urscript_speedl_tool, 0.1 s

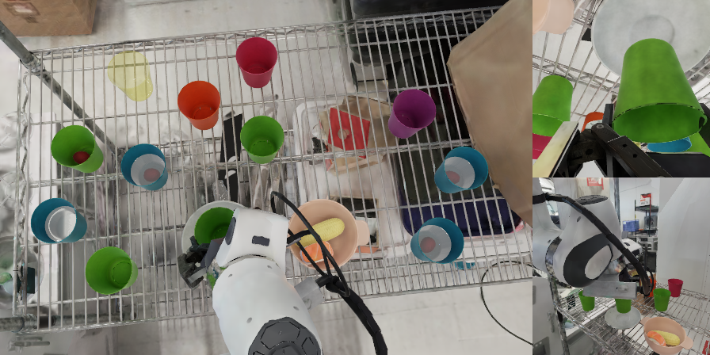R -72 740 114, -26 84 47, -84 4 -54, 74. Camera 855, 0 97 26, 100 0 0

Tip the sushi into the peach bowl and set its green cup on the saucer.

speedl(in_tool([0.005, 0.005, 0.013, -0.02, -0.06, 0.11]), a=5)
rq_move(158)
